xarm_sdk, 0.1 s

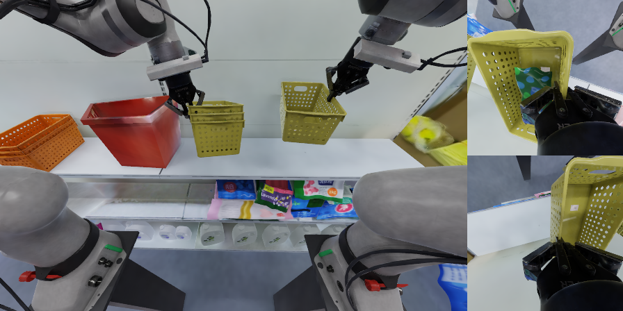R 397 -365 326, 18 17 -97, 16 97 20, 3. L 340 97 270, -21 -22 -95, -33 93 -14, 8. Camera -131 -54 557, 72 2 -69, 2 -100 -1
right.set_servo_cartesian([397.4, -365.4, 326.5, 168.5, 8.7, 168.8])
right.set_gripper_position(34)
left.set_servo_cartesian([340.4, 96.9, 270.3, -171.5, -15.4, -162.6])
left.set_gripper_position(81)

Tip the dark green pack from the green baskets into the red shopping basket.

right.set_servo_cartesian([397.4, -365.7, 326.4, 168.4, 8.7, 168.8])
right.set_gripper_position(1)
left.set_servo_cartesian([341.4, 94.3, 349.0, -166.9, -19.5, -156.6])
left.set_gripper_position(1)
